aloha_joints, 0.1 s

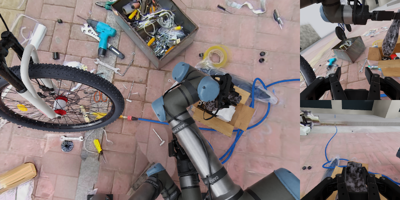R joints -61 -115 -73 -134 54 152, 539 -334 296, -29 -83 -48, -95 30 6, 44. L joints -145 -108 -123 17 146 0, 393 -102 269, 95 7 -30, -8 -88 -47, 65. Camera 424 33 1199, 13 0 -99, -2 -100 0
[-2.530, -1.887, -2.149, 0.297, 2.550, 0.007, 0.74, -1.059, -2.005, -1.274, -2.344, 0.946, 2.656, 0.50]

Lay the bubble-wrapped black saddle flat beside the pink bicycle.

[-2.530, -1.887, -2.149, 0.297, 2.550, 0.007, 0.74, -0.988, -1.967, -1.270, -2.373, 0.957, 2.641, 0.05]
